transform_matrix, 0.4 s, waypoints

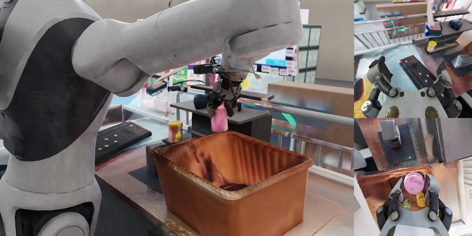R 371 -206 253, 21 48 -85, 95 -31 6, 52. L 357 438 281, 89 -38 -25, -39 -92 4, 121. Camera -317 -750 483, 66 70 -27, 72 -69 -1
right matrix: 0.233 0.949 0.210 0.371 0.823 -0.308 0.477 -0.206 0.518 0.062 -0.853 0.253; gripper: 0.052
left matrix: 0.242 -0.385 0.890 0.357 -0.060 -0.922 -0.383 0.438 0.968 0.039 -0.246 0.281; gripper: 0.121

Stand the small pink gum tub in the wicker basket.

right matrix: 0.248 0.944 0.217 0.361 0.802 -0.326 0.501 -0.238 0.544 0.050 -0.838 0.202; gripper: 0.011
